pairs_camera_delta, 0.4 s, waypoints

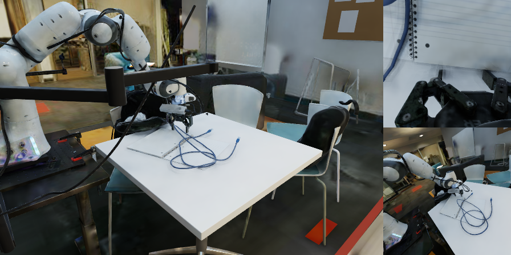R -62 20 1395, 4 90 43, -92 -13 36, 79. Camera 534, -1 -93 -37

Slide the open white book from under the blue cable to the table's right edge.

position x=-32 y=+26 z=-28 rotation rx=-2.2 ry=-4.5 rz=-1.1 grip=-1
